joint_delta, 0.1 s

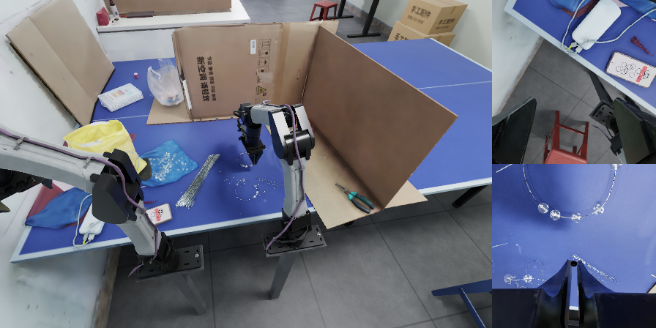R joints 12 111 82 -53 0 0, 348 -137 62, 13 3 -99, 20 -98 -1, 6. L joints 79 89 116 -92 23 39, 97 476 330, 45 31 -84, 57 -82 1, 87. Camera -306 14 793, 66 -12 -75, -18 -98 0

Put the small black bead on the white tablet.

R569482496524500504495
